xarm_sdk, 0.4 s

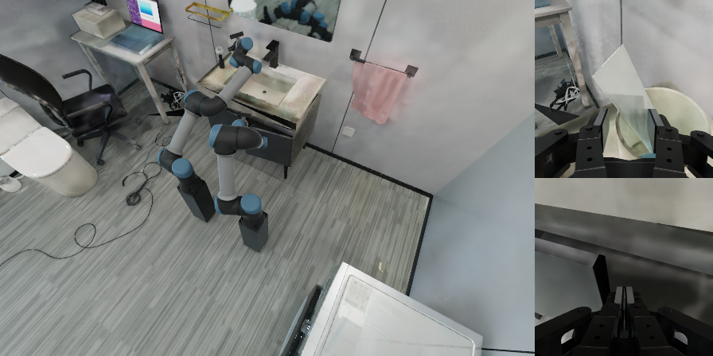R 570 130 336, 70 23 -67, 31 -95 0, 1. L 916 449 639, 42 73 -53, 87 -50 0, 34. Camera -499 -637 1674, 46 26 -85, 49 -87 0
right.set_servo_cartesian([570.3, 130.5, 336.1, 179.7, -47.6, 18.2])
right.set_gripper_position(14)
left.set_servo_cartesian([916.2, 449.1, 638.5, 179.6, -57.9, 60.4])
left.set_gripper_position(342)

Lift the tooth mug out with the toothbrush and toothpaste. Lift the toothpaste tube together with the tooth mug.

right.set_servo_cartesian([571.6, 129.9, 338.0, 179.2, -47.7, 19.0])
right.set_gripper_position(0)
left.set_servo_cartesian([917.2, 449.4, 635.5, 179.8, -57.8, 60.2])
left.set_gripper_position(344)
